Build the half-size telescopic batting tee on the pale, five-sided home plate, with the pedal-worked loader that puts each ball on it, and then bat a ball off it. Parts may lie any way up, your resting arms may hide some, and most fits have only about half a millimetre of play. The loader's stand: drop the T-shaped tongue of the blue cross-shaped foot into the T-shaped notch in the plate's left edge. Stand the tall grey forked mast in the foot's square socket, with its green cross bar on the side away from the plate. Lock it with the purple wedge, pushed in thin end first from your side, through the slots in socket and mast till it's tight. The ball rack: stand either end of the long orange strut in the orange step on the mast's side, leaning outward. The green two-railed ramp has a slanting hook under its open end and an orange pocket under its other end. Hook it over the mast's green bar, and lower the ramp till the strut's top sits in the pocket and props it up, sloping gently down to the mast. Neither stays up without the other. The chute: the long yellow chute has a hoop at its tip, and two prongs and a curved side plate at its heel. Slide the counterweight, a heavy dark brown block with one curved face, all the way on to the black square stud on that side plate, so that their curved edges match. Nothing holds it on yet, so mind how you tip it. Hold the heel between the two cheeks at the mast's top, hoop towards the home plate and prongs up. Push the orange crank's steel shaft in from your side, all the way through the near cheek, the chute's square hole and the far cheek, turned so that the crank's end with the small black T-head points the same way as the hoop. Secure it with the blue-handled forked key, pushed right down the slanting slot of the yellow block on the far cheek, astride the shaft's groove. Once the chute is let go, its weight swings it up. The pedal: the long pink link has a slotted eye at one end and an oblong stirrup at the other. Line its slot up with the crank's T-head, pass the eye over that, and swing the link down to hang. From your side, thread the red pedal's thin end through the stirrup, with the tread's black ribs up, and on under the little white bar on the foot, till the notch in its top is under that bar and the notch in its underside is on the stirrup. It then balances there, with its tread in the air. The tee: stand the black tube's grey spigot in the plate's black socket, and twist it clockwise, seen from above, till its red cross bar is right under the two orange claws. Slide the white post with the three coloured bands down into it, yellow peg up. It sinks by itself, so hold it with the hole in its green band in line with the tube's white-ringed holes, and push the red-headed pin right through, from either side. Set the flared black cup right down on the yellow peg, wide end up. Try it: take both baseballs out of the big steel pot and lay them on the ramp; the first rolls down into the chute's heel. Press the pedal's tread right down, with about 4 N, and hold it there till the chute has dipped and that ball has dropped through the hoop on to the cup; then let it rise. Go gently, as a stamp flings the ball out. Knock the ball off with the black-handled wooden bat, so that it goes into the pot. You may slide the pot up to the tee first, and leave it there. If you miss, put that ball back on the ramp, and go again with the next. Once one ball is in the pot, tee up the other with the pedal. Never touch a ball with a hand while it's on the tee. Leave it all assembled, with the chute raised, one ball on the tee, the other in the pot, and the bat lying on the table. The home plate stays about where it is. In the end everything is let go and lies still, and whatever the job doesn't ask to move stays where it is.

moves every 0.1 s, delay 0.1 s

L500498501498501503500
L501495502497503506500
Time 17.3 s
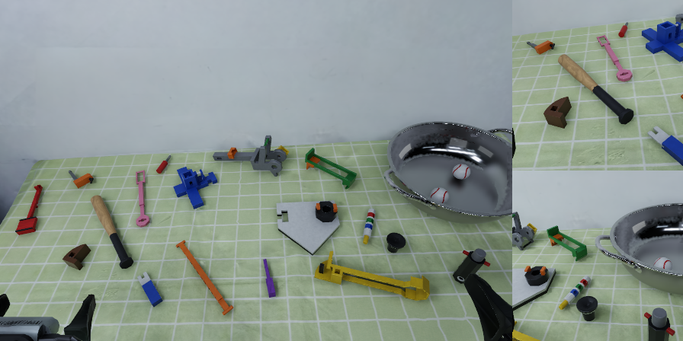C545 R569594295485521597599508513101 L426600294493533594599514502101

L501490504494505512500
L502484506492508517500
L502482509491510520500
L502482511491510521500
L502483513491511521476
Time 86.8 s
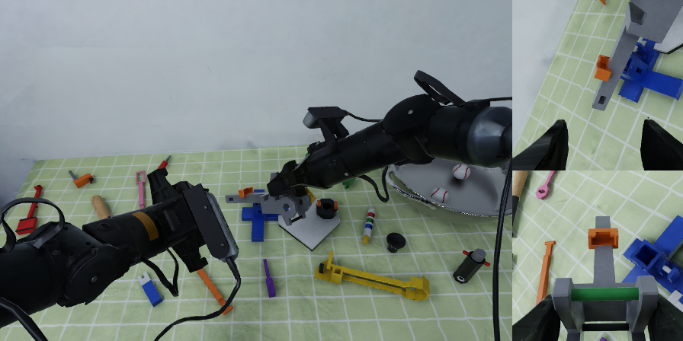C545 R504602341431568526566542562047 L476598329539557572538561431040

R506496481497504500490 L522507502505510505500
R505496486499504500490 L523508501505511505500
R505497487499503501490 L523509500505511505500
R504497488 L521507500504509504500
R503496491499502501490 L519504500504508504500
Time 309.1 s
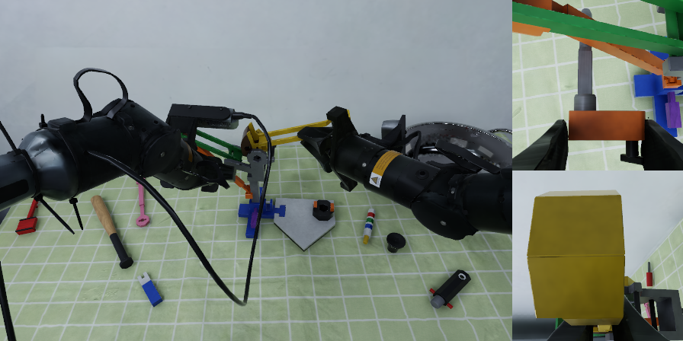C545 R514583351440519577525597495009 L470599345507584554599503484041

hold
L500500500
L499501501
L499501501
L498502501
L497502501
L497503501
L497503500
L496504500
L496505501
L495505501
L495505501
L496506501
L497505500
L497505500
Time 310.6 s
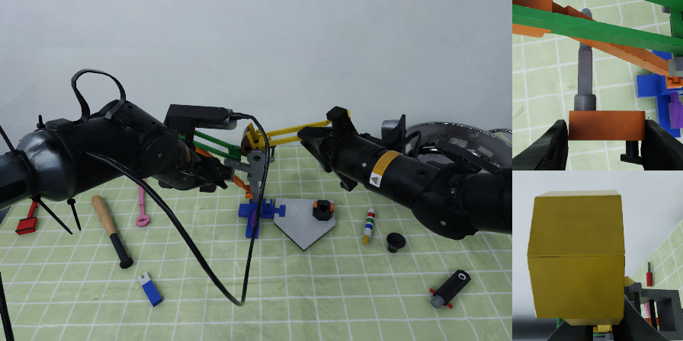C545 R514583351439519577525597495009 L470599345506584554599503484040

L497505500
L497504500
L498503500
hold
hold
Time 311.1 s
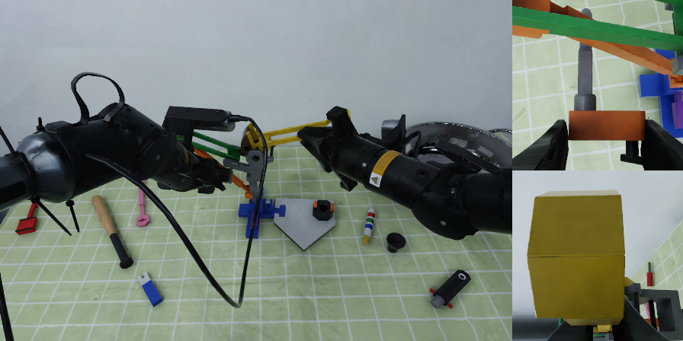C545 R514583351439519577525597496009 L469600345506584554599503484040

hold
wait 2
L499500498
L499501496
L498501491
L498500487
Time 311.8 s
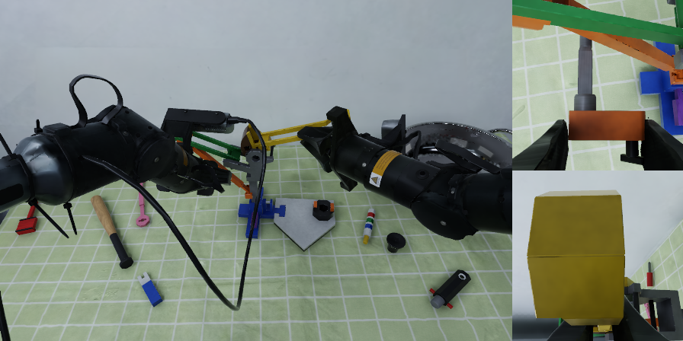C545 R514583351439519577525597496009 L468600344507584554599503484040

L498500482
L498499479
L503498479500500501490
L506497481499499501490
L512496486497498501490
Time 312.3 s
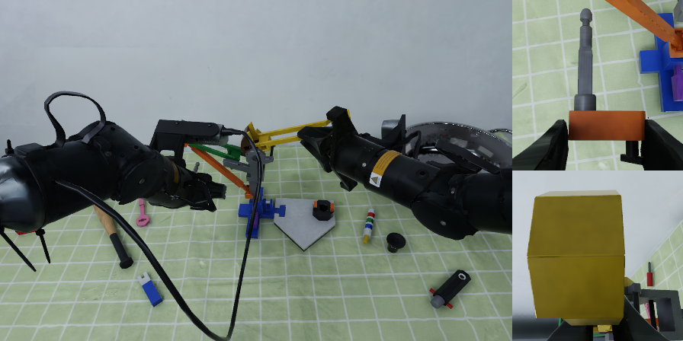C545 R514583351439519577525597496009 L468600337507584554599502484040

L513496490495497502490
L513495494496497502490
L512496498497497502490
L510498499497498502490
L509499500498498502490
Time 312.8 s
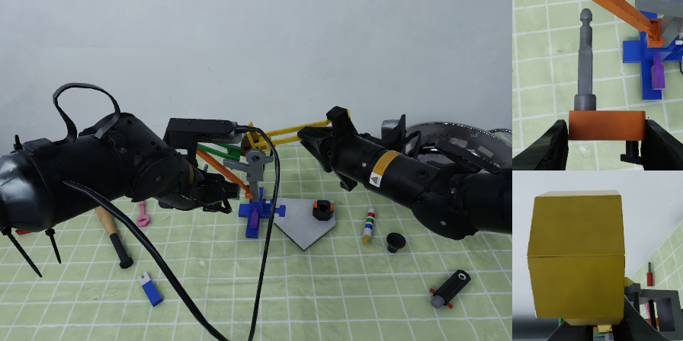C545 R514583351439519577525597496009 L473598333506586551599501487040

L509499500498499502490
L507499500
L507499500
L508500500
L506500500
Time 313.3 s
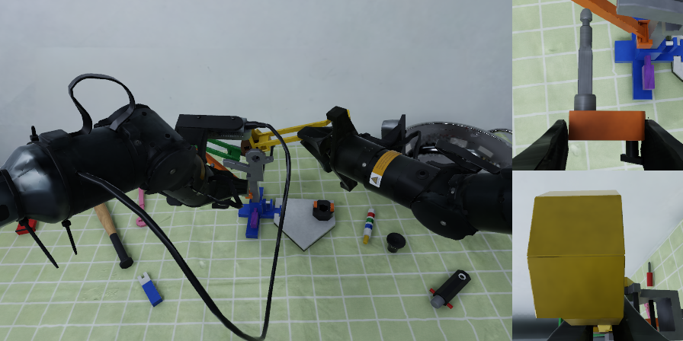C545 R514583351439519577525597496009 L475597333505587550599501488040

L503500501
hold
hold
hold
L501501503
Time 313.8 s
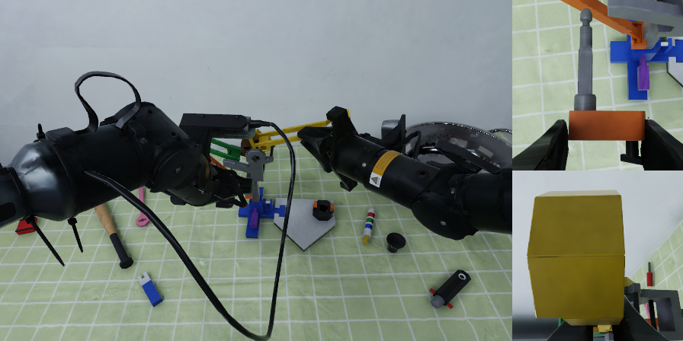C545 R514583351439519577525597496009 L477596334505587549599501488040

L501501505
L502501510
L501500514
L501500516
L500500517500500502490
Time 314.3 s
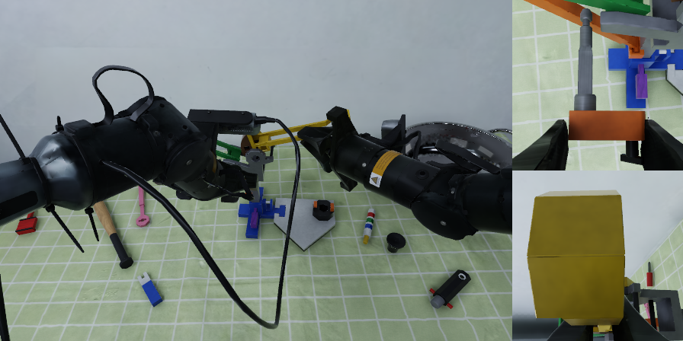C545 R514583351439519577525597496009 L478597337504587549599502488040

L500501517
L500501516
L499501512
L499500509
L499499508
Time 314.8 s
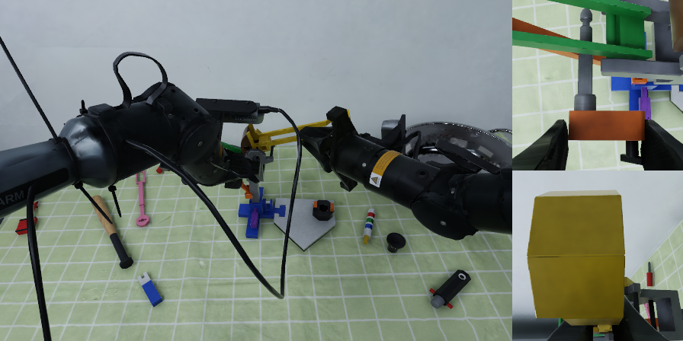C545 R514583351439519577525597496009 L479597343503587550599504488040

L499499507
L498497504
L498496502
L498495501
L498495501
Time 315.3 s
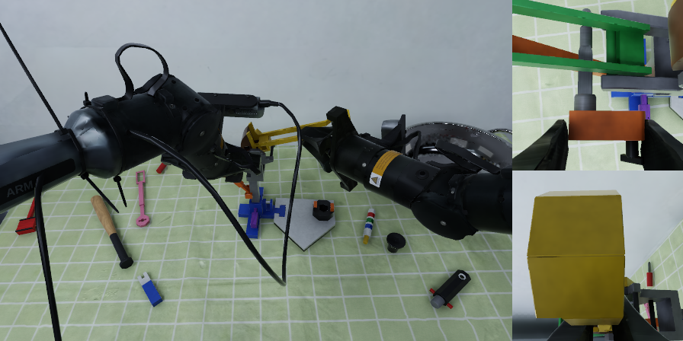C545 R514583351439519577525597496009 L479596345503587550599504488040

L498496500
L499497500
L499498500
L499498501
hold
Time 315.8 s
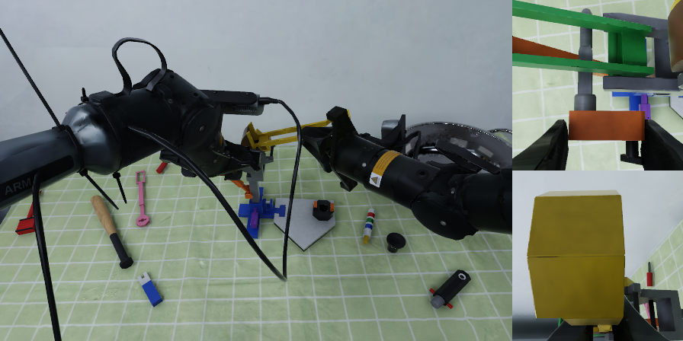C545 R514583351439519577525597496009 L479595345502587549599504488040

hold
hold
hold
hold
hold
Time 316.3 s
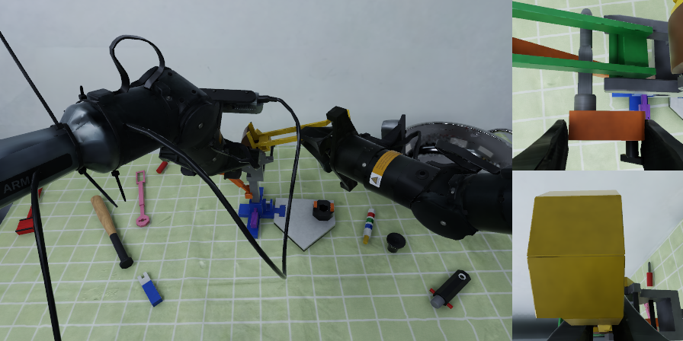C545 R514583351439519577525597496009 L479594345503587549599504488040

hold
L500499500
hold
L499498500
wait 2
L500498500
L500498500
L499497500
L499498500
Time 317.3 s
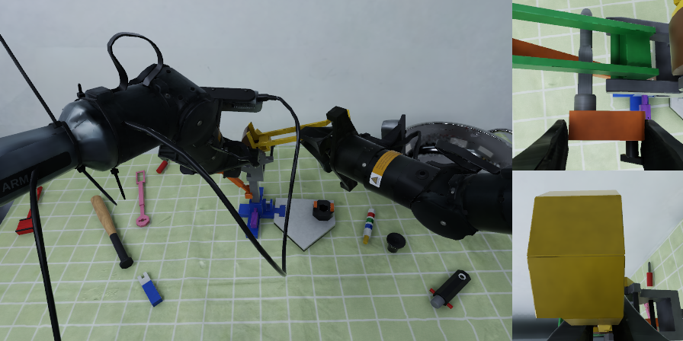C545 R514583351439519577525597496009 L478594345502587549599504488040

L499498500
L500497500
L500497500
L500498500
hold
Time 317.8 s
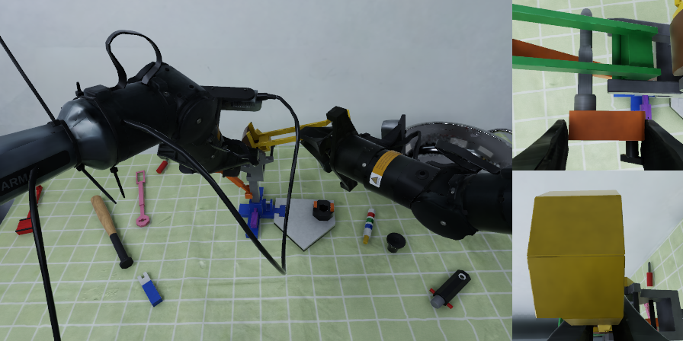C545 R514583351439519577525597496009 L478593345502587549599504488040

hold
L500498500
L500498500
L500498500
L500498500
L499498499
hold
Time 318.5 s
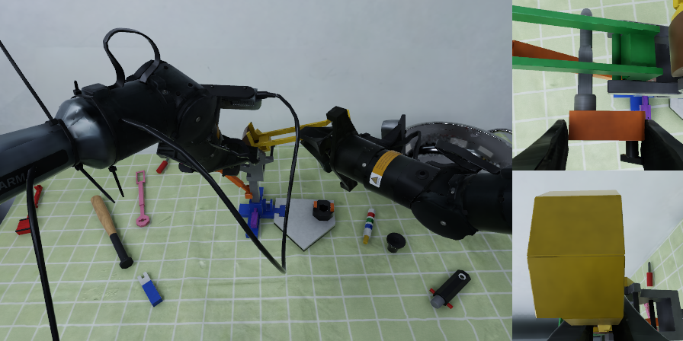C545 R514583351439519577525597496009 L478593345502587549599504488040

hold
L500500499
hold
hold
hold
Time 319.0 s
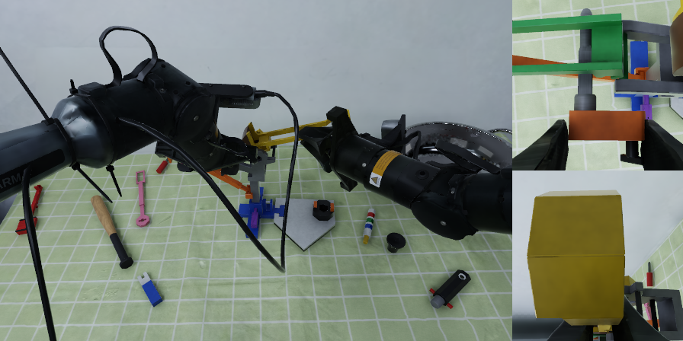C545 R514583351439519577525597496009 L478592345502587549599504488040

hold
L501499500
L501498501
L501497501
L501496501
L501497500
L502498500
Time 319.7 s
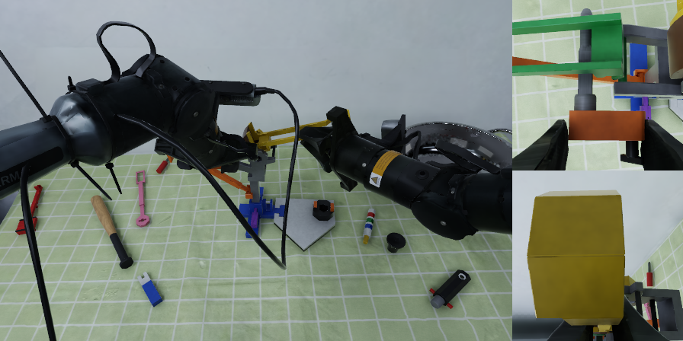C545 R514583351439519577525597496009 L478591345502587549599504488040

L503499500
L504499500
L505500500
L506501500
L508502499
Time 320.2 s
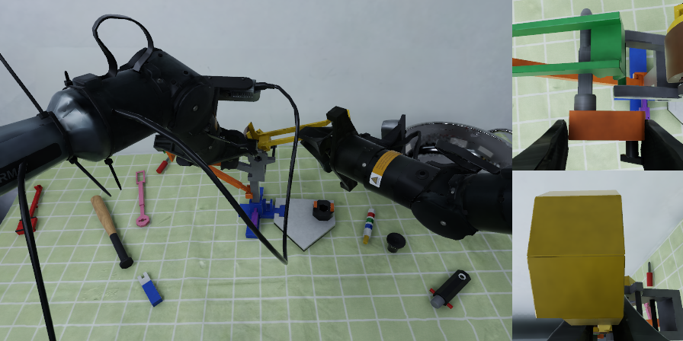C545 R514583351439519577525597496009 L478589346502587550599504489040

L508503499
L507504499
L507504499
L506504499
L506504499
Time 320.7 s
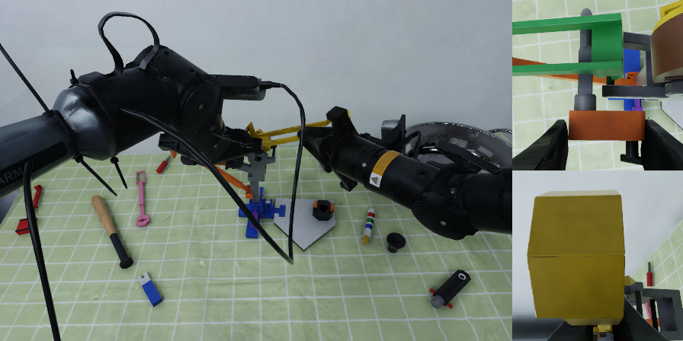C545 R514583351439519577525597496009 L480589345503587549599504488041

L505504500
L505504500
L504504500
L503504500
L502504501
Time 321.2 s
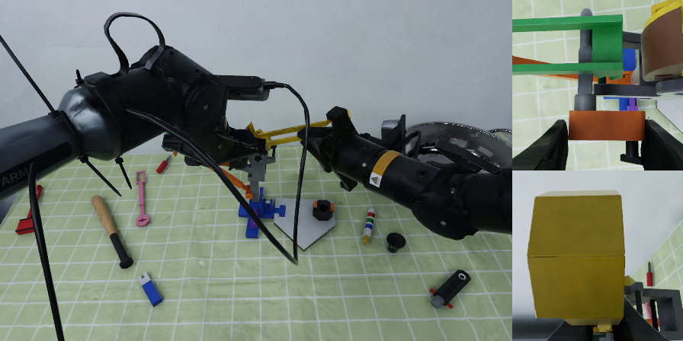C545 R514583351439519577525597496009 L481589345503587549599503488041

L501504501
L501504501
L501503500
hold
hold
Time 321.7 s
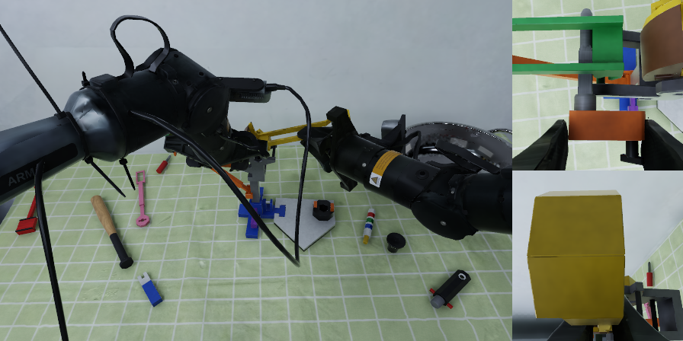C545 R514583351439519577525597496009 L482590345503587549599504488041

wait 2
L500502500
L500503500
L500503500
L501504500
L501505500
L501505500
L501505500
L501505500
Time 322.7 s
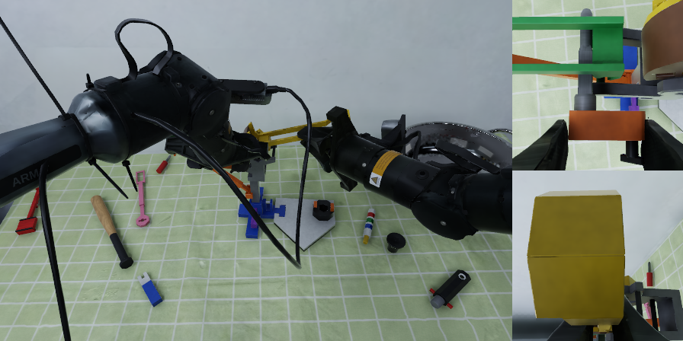C545 R514583351439519577525597496009 L482591345502587549599504489041

L501505500
L501506500
L501505500
L501505500
L501504500
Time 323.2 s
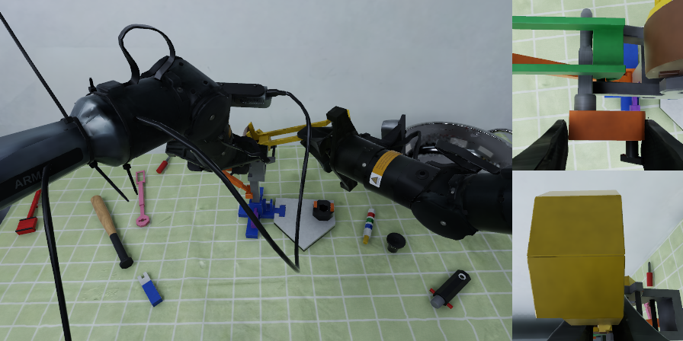C545 R514583351439519577525597496009 L481592345502587549599504489041

L501503500
L501502500
L501502500
hold
hold
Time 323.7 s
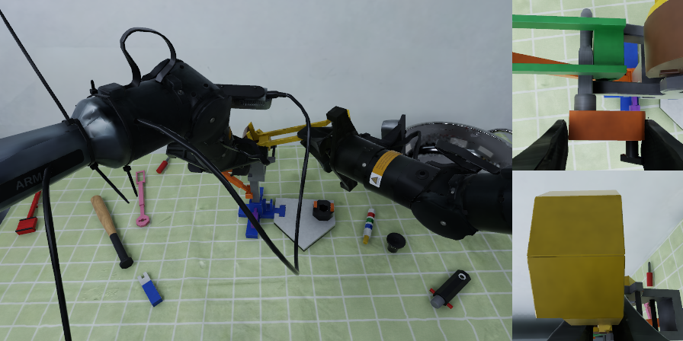C545 R514583351439519577525597496009 L482593345502587549599504488041

hold
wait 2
L499501500
L499502500
L498502501
L497502501
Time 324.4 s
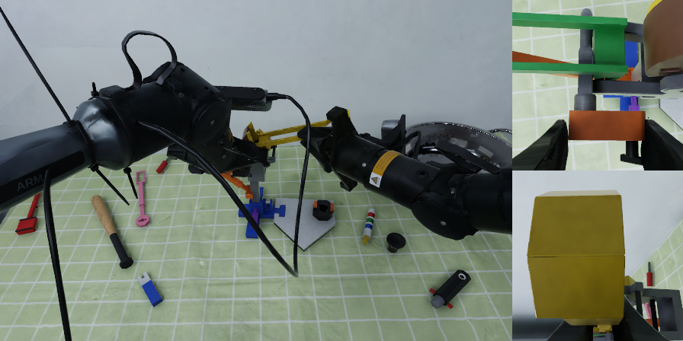C545 R514583351439519577525597496009 L482593345502587549599504488041

L496502501
L494502501
L494503500
L493504500
L492505500
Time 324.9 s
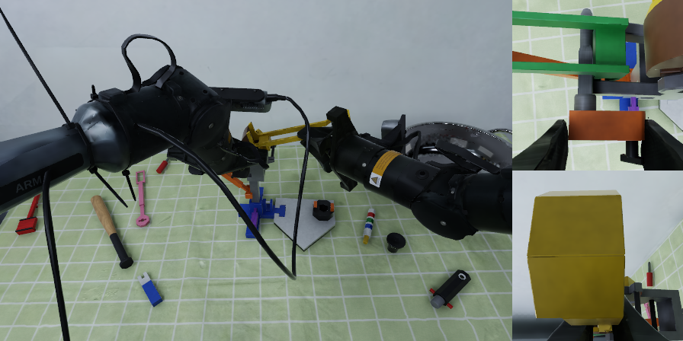C545 R514583351439519577525597496009 L482594345503587550599503488041

L492506500
L492507500
L492508499
L492508499
L493508499498499502490
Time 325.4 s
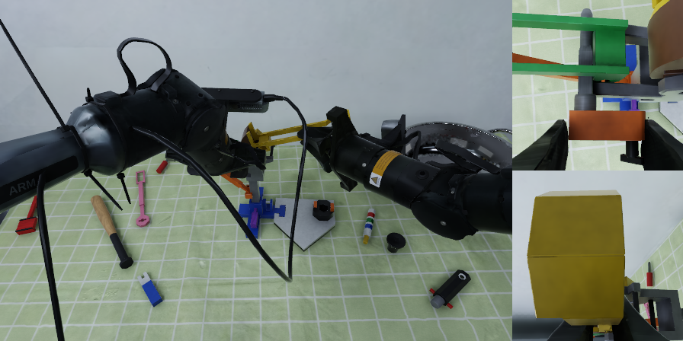C545 R514583351439519577525597496009 L481594346504586551599502487041

L493508499498499502490
L493508499497499502490
L493508498497500502490
L493508498497499502490
L493507499498499502490
L494507498498499502490
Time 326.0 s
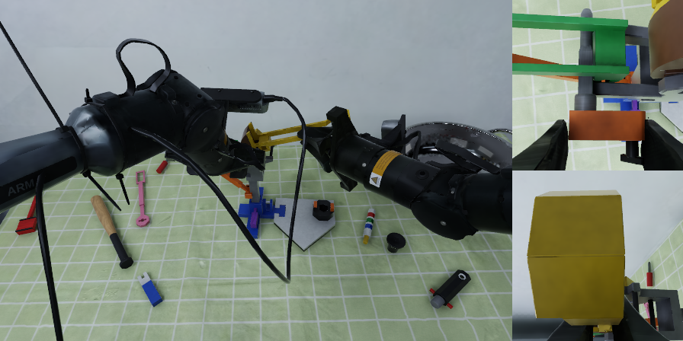C545 R514583351439519577525597496009 L481594346505586551599503487041

L494507498498499502490
L494506498498499502490
L495505498497499502490
L495504497497499502490
L495503497498499502490
L495502497498499501490
L495502496498498501490
L494502496497498502490
L495502496497499502490
L495502497
L496502497
L496501497
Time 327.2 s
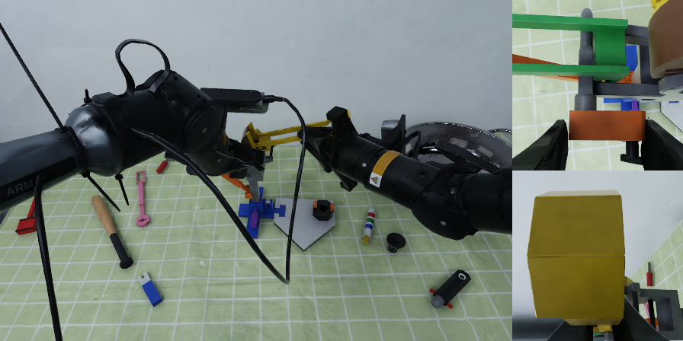C545 R514583351439519577525597496009 L481594346505586551599503486041

L496501497
L497501498
hold
L505495502503501498490
L506494503503501497490
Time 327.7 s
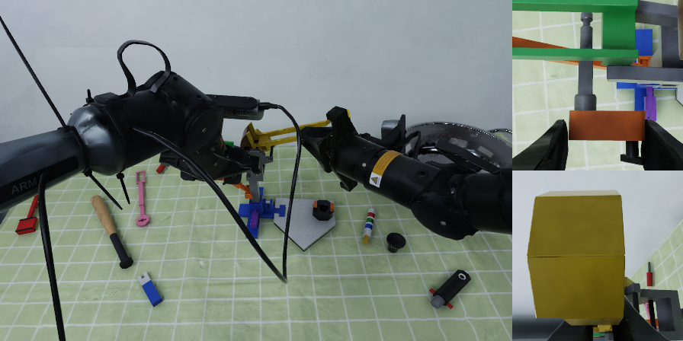C545 R514583351439519577525597496009 L478596344500588547599506488041

L505494503503501498490
L505494503503501498490
L503495502
L502495501
L501497500
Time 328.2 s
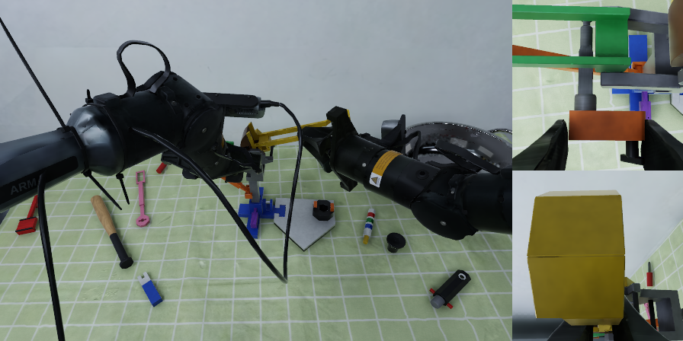C545 R514583351439519577525597496009 L479596345502588548599505488041

hold
hold
hold
hold
L498500500
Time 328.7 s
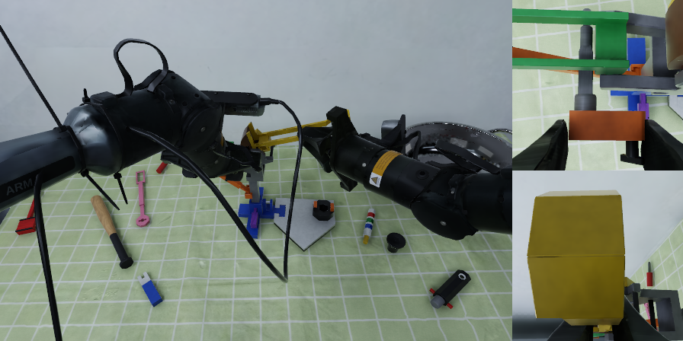C545 R514583351439519577525597496009 L479595345502587549599504488041

L497500500
L496500501
L495500501
L495500501
L493501501
L492501502
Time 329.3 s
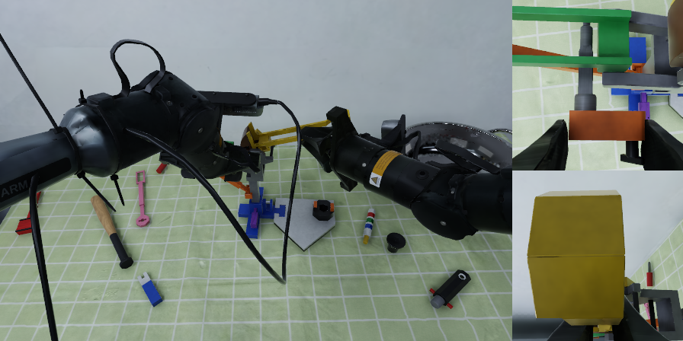C545 R514583351439519577525597496009 L478595344503587549599504488041

L493501502
L495500501
L497500500
L498501500
L498501500
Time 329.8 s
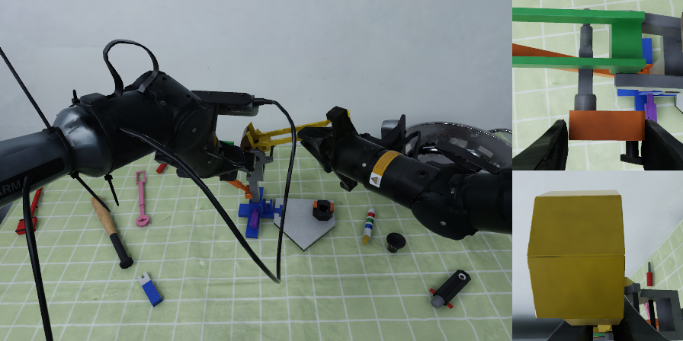C545 R514583351439519577525597496009 L477595345502587550599504488041

L498501501
hold
hold
hold
hold
hold
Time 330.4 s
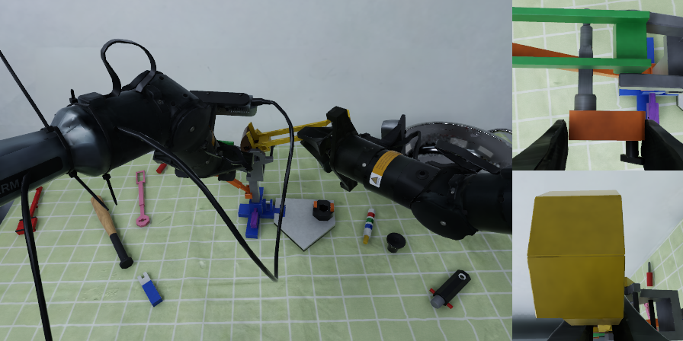C545 R514583351439519577525597496009 L476595345502587549599504488041

R498502500
R495503501
R494505501
R494505501
R495503501
R496503501
R497502501
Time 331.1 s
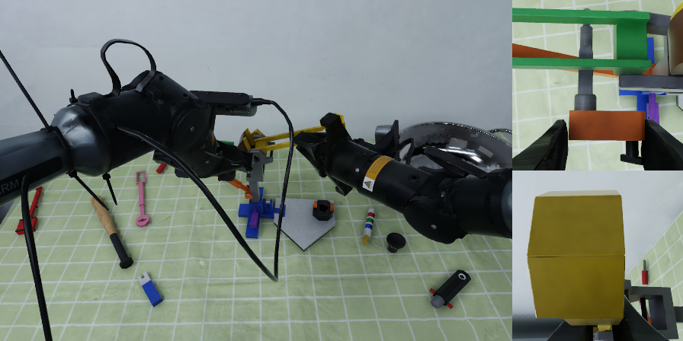C545 R512586351439520577526597495009 L476595345502587549599504488041

R497502501
R497502501
R498501501
hold
hold
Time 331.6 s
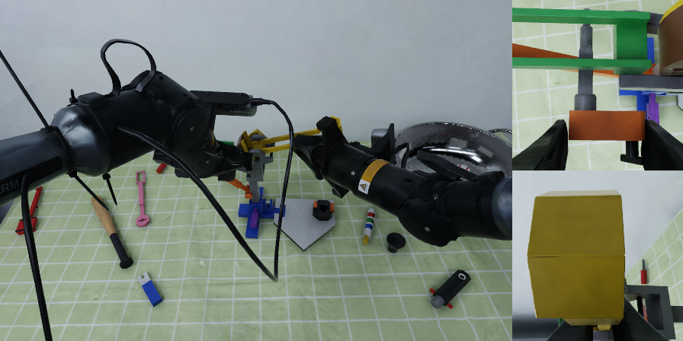C545 R511587351439520577526597495009 L476595345502587549599504488041

hold
hold
R499498501 L500501498
R498498501 L499502496
R498498501 L499504490
R498497501 L499504484
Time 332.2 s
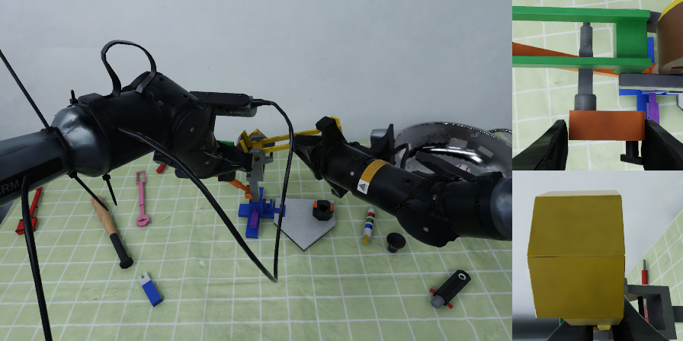C545 R511587352440520577525597495009 L476596345502587549599504488041

R498498501 L499502478
R499498501 L500500476
L500499481
L500499484
L500499485
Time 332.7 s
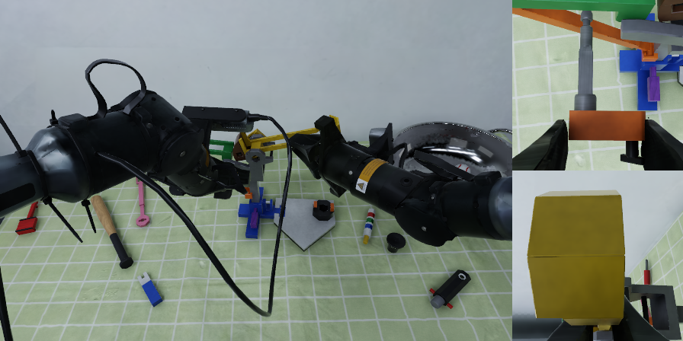C545 R510586352439519577525597496009 L475597337503587548599504488041

L500499486
L500499487
L500499490
L500499490
L500499490
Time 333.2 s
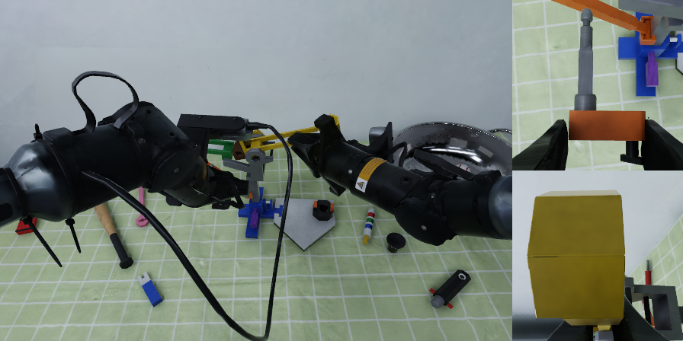C545 R510586352439519577525597496009 L475597333503587549599504488041

L500500489
L500500492
L500500495
L500499497
L500499498
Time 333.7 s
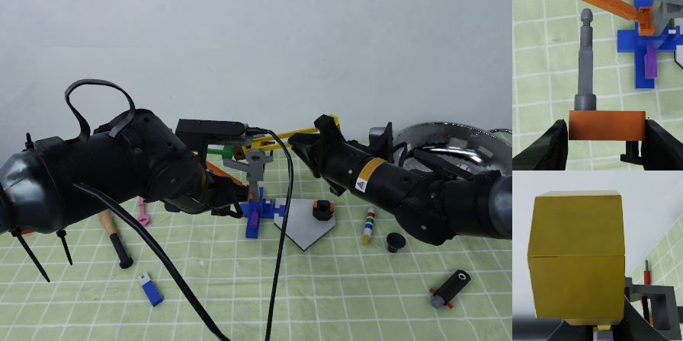C545 R510586352440519577525597495009 L475597330503587549599504488041

L500499498
L500499498
hold
hold
hold
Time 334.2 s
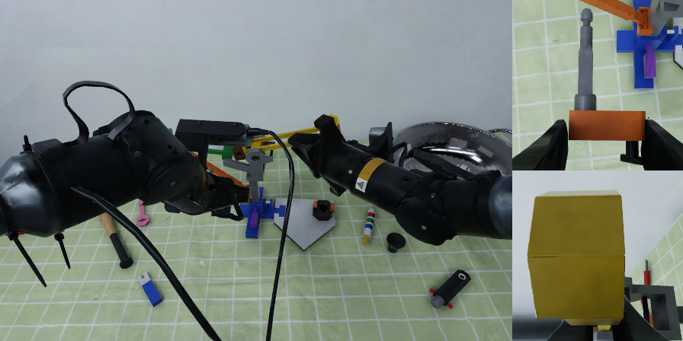C545 R510586352440519577525597495009 L475596330503587550599504488041

hold
R500501499 L504499499499500498490
L510498498499500496490
L521496496498500491490
L530493495498500487490
L536490496499500484490
L535490497499500485490
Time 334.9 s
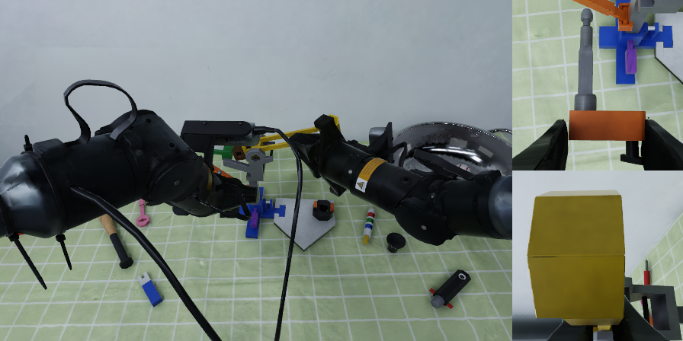C545 R510586352440519577525597495009 L480596328509587548599497488041

L529492498499500487490
L525493500499500489490
L521495502499500491490
L520496503499500492490
L516497503500500494490
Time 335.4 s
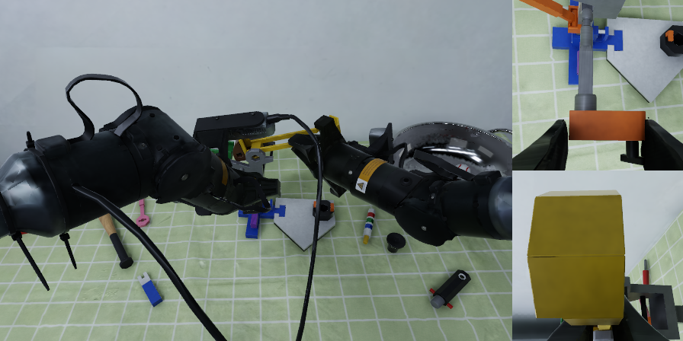C545 R510587352440520577525597495009 L489593327521586547598483488041

L513497505500500496490
L511498508500499497490
L511498509
L509499509
L508499508
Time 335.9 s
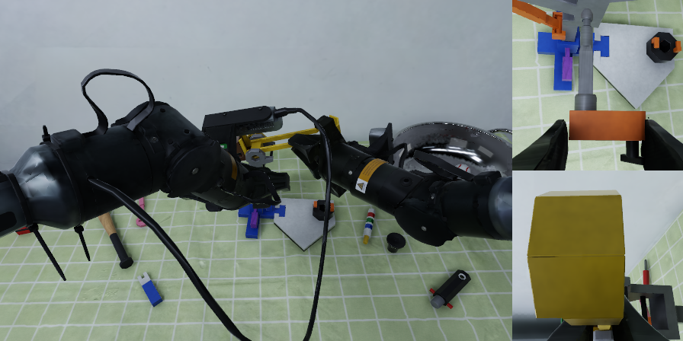C545 R510587352440519577525597495009 L492593329523585547597480488041

L506499506
L505499504
L504499503
L503499503
L503500503
L503500503
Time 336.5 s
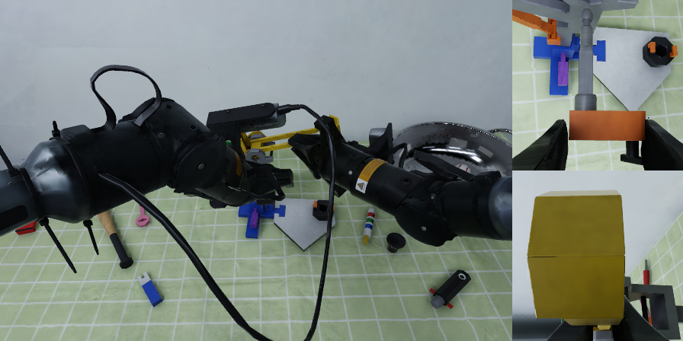C545 R510587352440519577525597495009 L494593330524585547597480488041

L503500502
L502499501
hold
hold
hold
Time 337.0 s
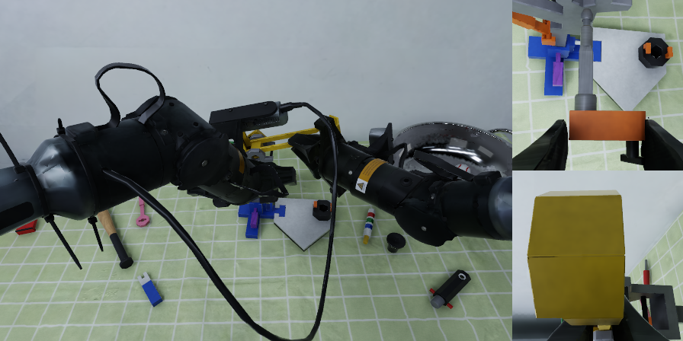C545 R510587352440519577525597495009 L495592330525585547597478489041

hold
L499499502
L498498503
L498499504
L497500505
L498501506
L498501507
L499501508
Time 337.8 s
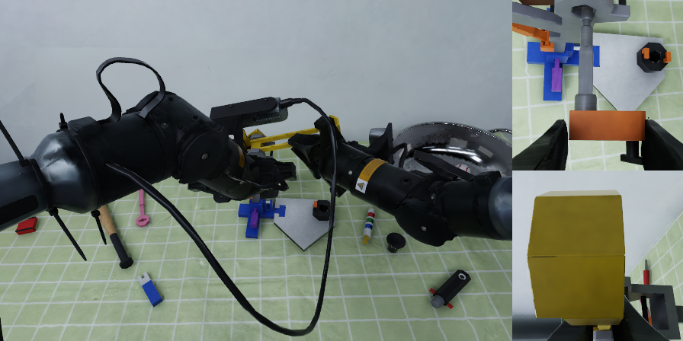C545 R510587352440519577525597495009 L495592332525585547597478488041

L498501508
L498501508
L498501508
L498501510
L499502511
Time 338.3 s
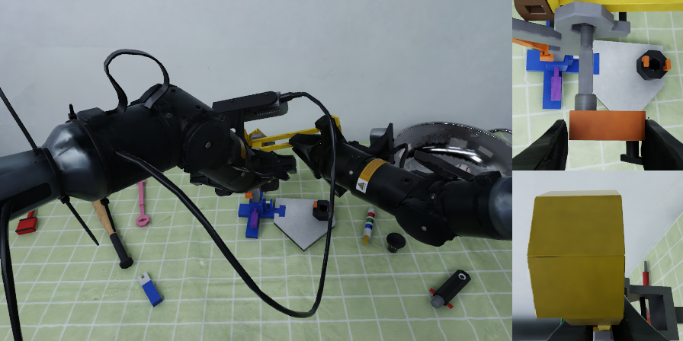C545 R511587352440519578525597495009 L495592335525585547597478488041

L499502508
L499502506
L499501506
L499501504
L499502502
